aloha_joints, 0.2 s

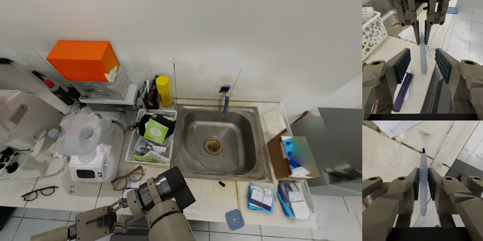R joints 4 107 111 34 -23 62 97, 436 -138 59, 0 0 -100, -92 -38 0, 12. L joints -112 -108 153 -98 -13 70 -1, 409 -66 96, 26 -75 -61, -94 -33 0, 39. Camera 441 -234 729, 47 2 -88, 2 -100 -1
[-1.952, -1.883, 2.674, -1.705, -0.228, 1.227, -0.017, 0.51, 0.063, 1.863, 1.937, 0.593, -0.397, 1.078, 1.694, 0.16]

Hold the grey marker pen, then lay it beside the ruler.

[-1.952, -1.883, 2.674, -1.705, -0.228, 1.227, -0.017, 0.50, 0.059, 1.874, 1.931, 0.580, -0.389, 1.085, 1.734, 0.07]
